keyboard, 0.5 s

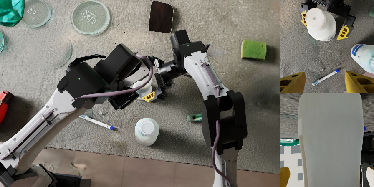R 5 964 305, -84 48 -24, 27 -1 -96, 93. L -46 795 243, 23 93 27, 61 8 -79, 48. Camera 1049, 0 96 27, 100 0 0

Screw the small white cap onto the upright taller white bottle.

R> f1 L> f2
